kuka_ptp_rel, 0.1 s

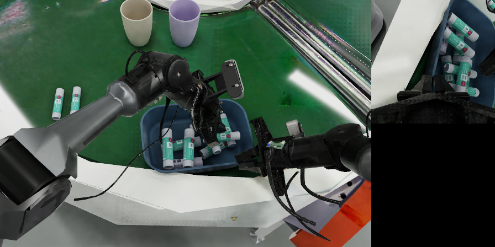R joints -1 94 -37 63 46 12, 266 -167 71, 20 63 -75, 81 33 49, 4. L joints -42 129 -109 -27 55 52, 345 -112 109, 7 -53 -84, 99 13 -1, 26. Camera 3 2 730, 47 -7 -88, -3 -100 6

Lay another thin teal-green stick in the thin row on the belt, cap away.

R: GRIP(0.6)
L: PTP_REL {A1 -0.03, A2 0.05, A3 -0.02, A4 0.05, A5 -0.03, A6 -0.03}
L: GRIP(25.4)
